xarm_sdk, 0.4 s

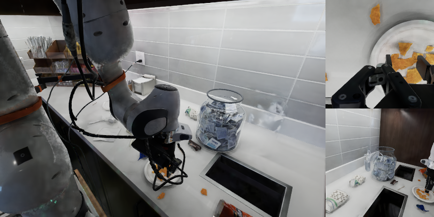R 329 -44 39, -2 0 -100, -7 100 0, 44. Camera 26 -349 550, 61 63 -48, 72 -70 -1
arm.set_servo_cartesian([328.6, -43.8, 38.9, -179.9, -1.3, -176.2])
arm.set_gripper_position(422)

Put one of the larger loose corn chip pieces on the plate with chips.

arm.set_servo_cartesian([331.7, -38.0, 27.1, -179.9, -0.1, -174.8])
